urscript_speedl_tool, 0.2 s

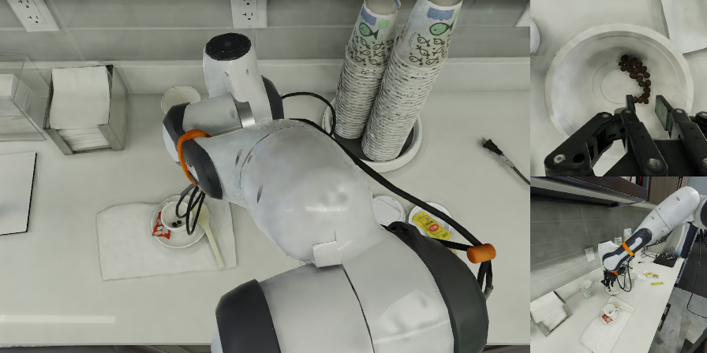R -58 838 460, 1 100 -3, -100 1 7, 30. Camera 893, -1 89 45, 100 1 0

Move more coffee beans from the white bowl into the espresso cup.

speedl(in_tool([-0.003, 0.001, 0.057, -0.02, -0.01, -0.01]), a=5)
rq_move(168)
